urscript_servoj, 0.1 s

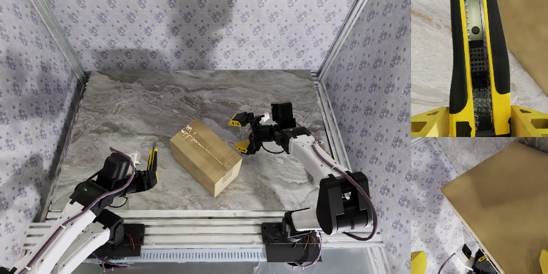R joints 11 80 50 -18 -52 74, 303 -111 179, 26 85 -46, -53 -27 -80, 82. L joints -29 34 29 -45 10 -36, 163 186 119, 46 -44 -77, -4 -88 48, 39. Camera -160 -5 957, 50 0 -86, -1 -100 0
servoj([0.1878, 1.3878, 0.8718, -0.3173, -0.9152, 1.2863]) # right
rq_move(31) # right
servoj([-0.5137, 0.5999, 0.5004, -0.7938, 0.1790, -0.6230]) # left
rq_move(148) # left

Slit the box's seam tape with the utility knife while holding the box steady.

servoj([0.1903, 1.3400, 0.8079, -0.0353, -0.9415, 1.4544]) # right
rq_move(33) # right
servoj([-0.5491, 0.6194, 0.5617, -0.6428, 0.2265, -0.7690]) # left
rq_move(255) # left
